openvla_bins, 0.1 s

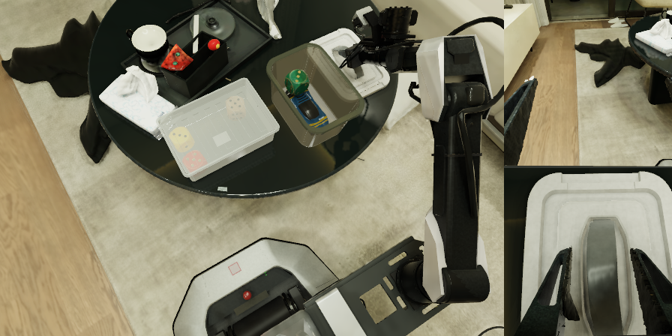R 275 -334 859, -34 -40 85, 89 -43 16, 43. L -287 365 371, -50 -80 33, 87 -45 21, 101. Camera 742, 0 -36 -93

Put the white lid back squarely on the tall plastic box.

128 128 131 128 128 128 106 128 128 128 128 128 128 255
